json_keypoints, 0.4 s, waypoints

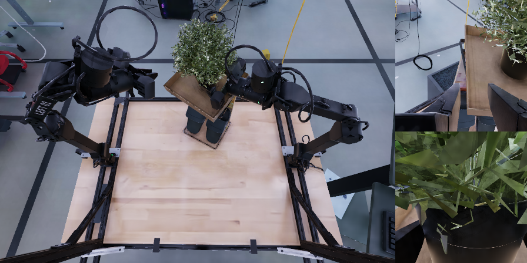R 160 -22 451, 52 83 -17, 85 -52 7, 77. L 136 149 494, 65 -63 -43, -61 -77 20, 22. Camera -251 4 931, 41 1 -91, 1 -100 -1
{"right": {"points": [97.2, -122.5, 471.9, 118.5, 2.8, 447.6, 201.4, -47.7, 454.6]}, "left": {"points": [58.0, 224.1, 545.7, 123.0, 132.6, 498.4, 148.6, 164.7, 490.0]}}

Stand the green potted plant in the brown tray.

{"right": {"points": [97.4, -123.4, 470.3, 117.7, 2.6, 446.0, 202.7, -49.2, 453.2]}, "left": {"points": [58.7, 223.4, 544.9, 123.8, 131.9, 497.6, 149.4, 164.0, 489.2]}}
